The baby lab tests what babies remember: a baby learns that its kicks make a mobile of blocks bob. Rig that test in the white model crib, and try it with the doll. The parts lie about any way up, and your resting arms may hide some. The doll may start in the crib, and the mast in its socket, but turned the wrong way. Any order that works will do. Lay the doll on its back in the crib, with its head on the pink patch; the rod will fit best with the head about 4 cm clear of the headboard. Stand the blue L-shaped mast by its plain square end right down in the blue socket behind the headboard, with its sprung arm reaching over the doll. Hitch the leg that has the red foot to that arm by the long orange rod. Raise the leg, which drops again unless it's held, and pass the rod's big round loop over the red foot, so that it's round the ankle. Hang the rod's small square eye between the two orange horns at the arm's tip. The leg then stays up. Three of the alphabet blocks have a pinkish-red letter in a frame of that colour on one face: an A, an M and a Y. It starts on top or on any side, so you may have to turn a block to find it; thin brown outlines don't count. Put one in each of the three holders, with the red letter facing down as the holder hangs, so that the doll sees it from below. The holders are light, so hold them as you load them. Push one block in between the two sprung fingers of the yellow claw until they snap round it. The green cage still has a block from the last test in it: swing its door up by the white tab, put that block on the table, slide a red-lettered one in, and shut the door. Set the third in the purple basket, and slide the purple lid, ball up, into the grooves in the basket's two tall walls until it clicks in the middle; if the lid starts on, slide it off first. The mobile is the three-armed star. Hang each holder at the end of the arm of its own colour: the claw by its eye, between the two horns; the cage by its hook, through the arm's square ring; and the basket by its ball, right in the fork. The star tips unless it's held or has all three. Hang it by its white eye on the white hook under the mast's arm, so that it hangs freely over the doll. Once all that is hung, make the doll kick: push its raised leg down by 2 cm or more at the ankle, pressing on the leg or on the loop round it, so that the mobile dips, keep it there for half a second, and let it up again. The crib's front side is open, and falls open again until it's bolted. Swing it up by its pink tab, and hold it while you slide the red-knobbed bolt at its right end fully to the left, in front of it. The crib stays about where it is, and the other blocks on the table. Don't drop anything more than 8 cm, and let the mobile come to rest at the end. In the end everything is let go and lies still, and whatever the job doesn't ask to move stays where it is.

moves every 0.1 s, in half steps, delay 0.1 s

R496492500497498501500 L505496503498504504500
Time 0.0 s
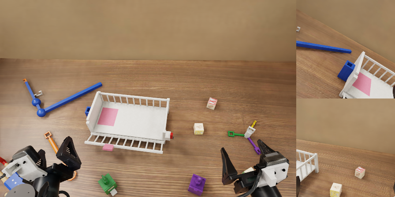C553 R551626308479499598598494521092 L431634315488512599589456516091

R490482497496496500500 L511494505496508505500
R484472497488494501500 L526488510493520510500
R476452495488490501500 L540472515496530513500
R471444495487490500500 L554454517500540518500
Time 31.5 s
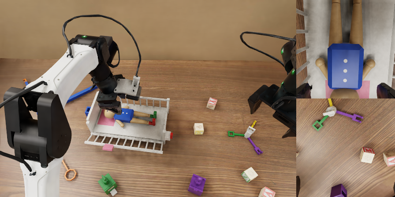C553 R575631325498600499563501422092 L471651357526597497485500401060

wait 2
L500492478500506504505
L500482453499510506505
L495472433504516511500
L494466426510522516500
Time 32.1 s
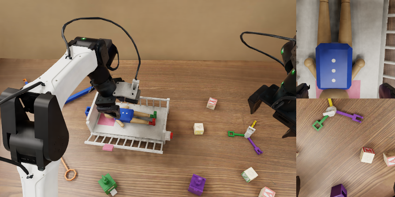C553 R575631325498600499563501422092 L470649350524597493483497401064

L494472435512524517500
L488480434513526520500
L483492430511528523500
L482494436509526522500
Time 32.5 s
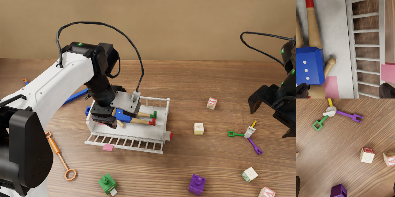C553 R575631325498600499563501422092 L470644335517599496470501405064

L482496436513528524500
L481500433515530525500
L481502438511528523500
L481504439513528524500
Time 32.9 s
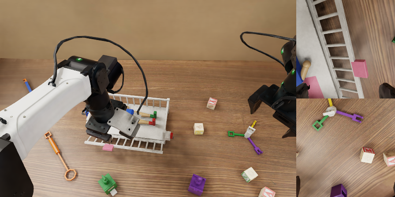C553 R575631325498600499563501422092 L468643324509600499458503409064

L478510436514530527500
L481510444510526525500
L481510447513526524500
L481516447514528527500
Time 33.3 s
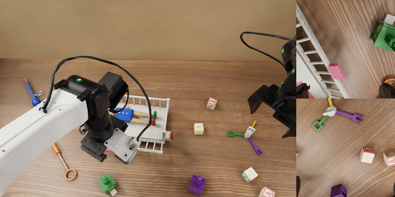C553 R575631325498600499563501422092 L467645312499600505444504418064

L481518442514528527500
L482516451515526525500
L483516463514520522500
L484516470512518521500
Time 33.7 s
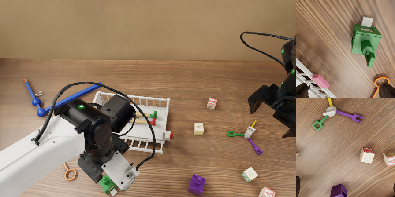C553 R575631325498600499563501422092 L466647302493599510433503426064

L487512485509512518500
L488510488508508515500
L490510488508508515500
L491510491507506512500
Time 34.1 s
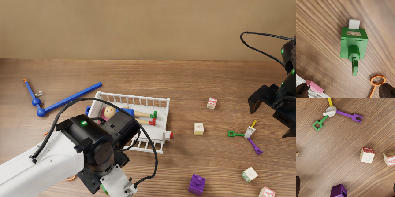C553 R575631325498600499563501422092 L465649298489598513427501432064

L492508494507504512500
L492508494506502510500
L492508494506502510500
L495508493508502511500
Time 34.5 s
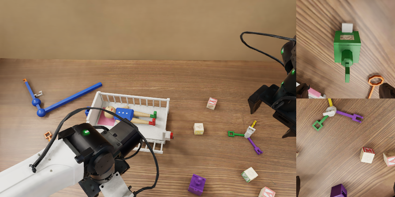C553 R575631325498600499563501422092 L464650296487598515425500434064

L496508494508504511500
L495506497509502509500
L494504504507500508500
L495502506505498507500
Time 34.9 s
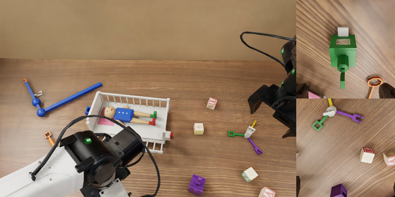C553 R575631325498600499563501422092 L464651294486598517423500436064

L495502506505498507500
L495502506505498507500
L495502506505498507500
L495502506504498506500
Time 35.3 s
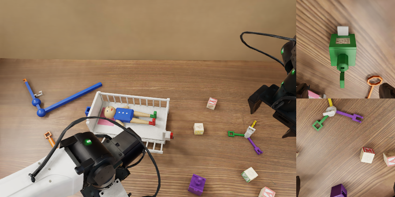C553 R575631325498600499563501422092 L464651294485597518424500435064

L496502505
hold
hold
hold
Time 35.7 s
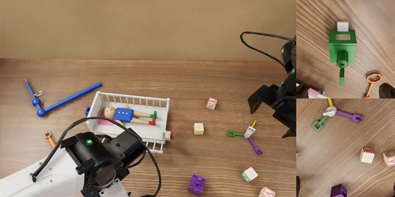C553 R575631325498600499563501422092 L463651295483597519424499435064

hold
hold
hold
L493520497496500503500
L483542494495498506500
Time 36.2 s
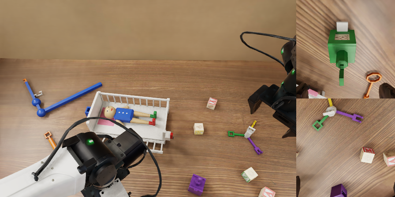C553 R575631325498600499563501422092 L464652295483597519424500435064

L481554498496500505500
L484554506
L486548511
L485546508
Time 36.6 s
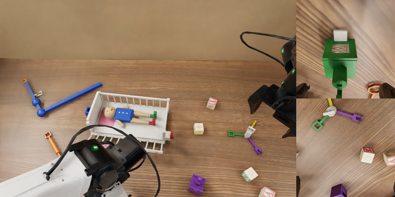C553 R575631325498600499563501422092 L462661296482597519425499434064

L485530504
L487526505
L489526508500502500500
L490524506
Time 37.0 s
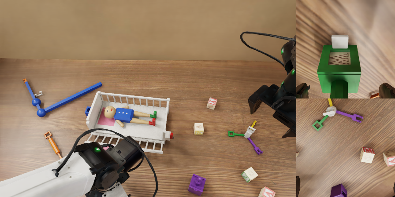C553 R575631325498600499563501422092 L462667297482597519425499434064

L489522504
L491518505
L489518504
L490512502
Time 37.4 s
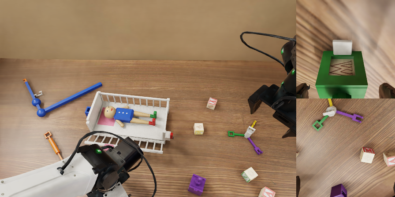C553 R575631325498600499563501422092 L461669298482597519425499434064

L493512505500502500500
L496512509
L493514510500502500500
L493510505
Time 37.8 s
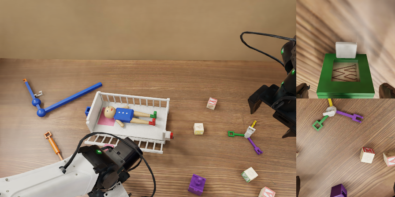C553 R575631325498600499562501422092 L462671299483596521425501434064

L493506501
L493504501
L493504501
L493504501
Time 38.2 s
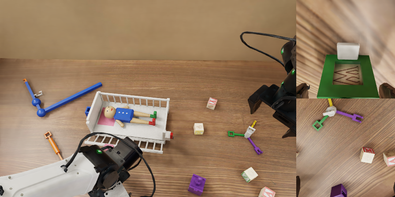C553 R575631325498600499562501422092 L462671299483596521425501434064

L492504498
L494502499
hold
hold
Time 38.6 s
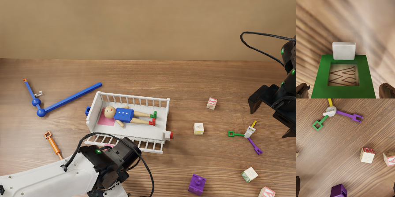C553 R575631325498600499562501422092 L460672299483596520424500435064

hold
hold
L502500501501500498463
L502498501501500498463
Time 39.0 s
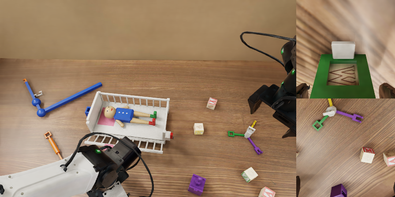C553 R575631325498600499562501422092 L460672299483596520424500435046

L500498500501500498481
L500498500501500498488
L500498500501500498488
L500498500501500498488
L511472510504500495490
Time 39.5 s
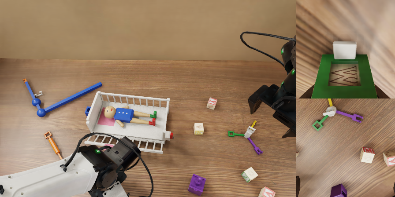C553 R575631325498600499562501422092 L460672299483596520424500435039

L519446520509498491490
L519432520508490493490
L524426523508482493490
L515442514504470495490
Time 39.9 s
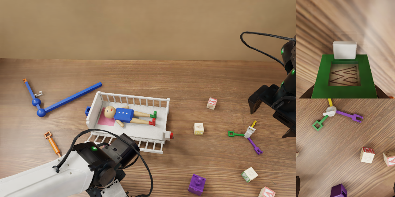C553 R575631325498600499562501422092 L460664299482597519427499432039

L507454508504460495490
L507464508504456495490
L511470510504456495490
L513476511504456495490
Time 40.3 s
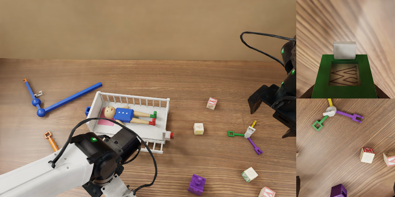C553 R575631325498600499562501422092 L459660298478596515438498421039

L511482510504456495490
L509488509504456497490
L509490509504456497490
L509496509504458497490
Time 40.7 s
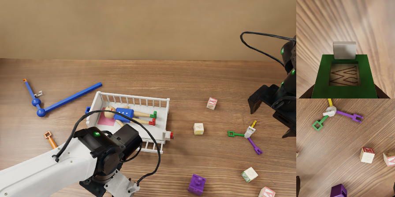C553 R575631325498600499562501422092 L459660298475596511454498411039

L509498509504458497490
L510504507502458496490
L511506505502458496490
L510514503502456496490
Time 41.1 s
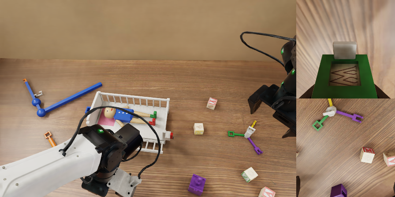C553 R575631325498600499562501422092 L458662297472596506471498404039

L510522503499456497490
L510528503499460497490
L508530502501466498490
L507522499501474498490
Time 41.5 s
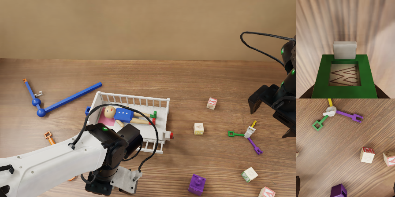C553 R575631325498600499562501422092 L458665297472596501488498401039

L504522495498482499490
L504522495498486499490
L504524497498490499490
L504522497498492499490
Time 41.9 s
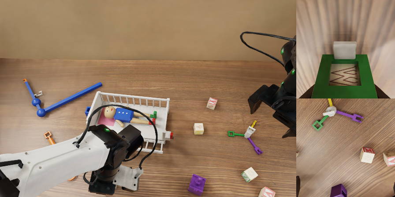C553 R575631325498600499562501422092 L458668297473596501494499400039

L506522501501492498490
L506520501501494498490
L504516500498494499490
L502510496497494501490
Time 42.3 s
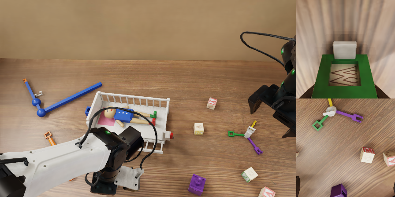C553 R575631325498600499562501422092 L459670298474596502495501400039

L502508496
L502506496
L502506496
L504506497
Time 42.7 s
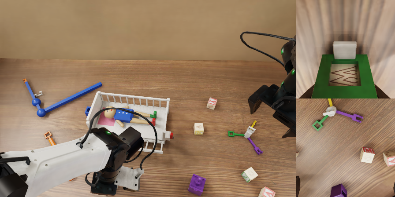C553 R575631325498600499562501422092 L459671298473596501496500400039

L504504497
L503502499
hold
hold
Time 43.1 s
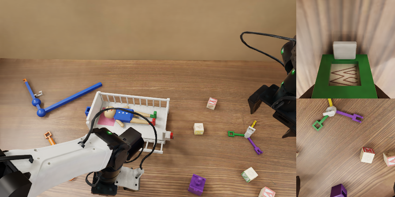C553 R575631325498600499562501422092 L459671298473596500498500400039

hold
hold
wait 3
L503500504500502500530
L503500504500502500530
